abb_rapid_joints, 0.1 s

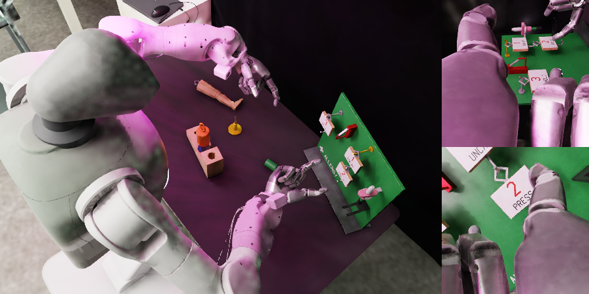R joints 31 -53 27 82 108 39 -19, 519 -349 181, 67 -49 56, -60 -80 3, 83, tips -61 -50 201, -59 -148 199, -26 -78 97, -6 -81 91, 13 -87 80. L joints 83 -16 0 47 -16 37 -16, 530 -76 264, -56 -81 -18, 63 -27 -73, 84, tips -61 52 195, -65 151 194, -28 80 95, -8 83 91, 11 89 81. Camera -20 -527 1156, 33 39 -86, 77 -64 0
T_ROB_R: MoveAbsJ [31.0,-53.1,27.2,82.1,107.6,38.7,-19.0], vmax, fine, tool0;
T_ROB_R: g_MoveTo 82.6;
T_ROB_R: Set_thumb [-60.7,-49.6,200.6];
T_ROB_R: Set_index [-58.6,-148.4,199.4];
T_ROB_R: Set_middle [-26.1,-78.3,96.7];
T_ROB_R: Set_ring [-6.4,-81.0,91.1];
T_ROB_R: Set_little [12.7,-87.3,80.0];
T_ROB_L: MoveAbsJ [83.4,-15.6,-0.1,46.9,-16.4,36.7,-15.6], vmax, fine, tool0;
T_ROB_L: g_MoveTo 83.8;
T_ROB_L: Set_thumb [-61.0,51.6,194.6];
T_ROB_L: Set_index [-64.7,151.5,194.3];
T_ROB_L: Set_middle [-27.8,80.3,94.8];
T_ROB_L: Set_ring [-8.5,82.7,90.6];
T_ROB_L: Set_little [10.6,88.9,80.5];

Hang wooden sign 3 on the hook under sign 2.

T_ROB_R: MoveAbsJ [30.4,-59.5,26.3,94.7,104.7,41.8,-10.6], vmax, fine, tool0;
T_ROB_R: g_MoveTo 85.5;
T_ROB_L: g_MoveTo 85.8;
T_ROB_L: Set_thumb [-61.0,52.0,194.7];
T_ROB_L: Set_index [-64.4,150.8,194.5];
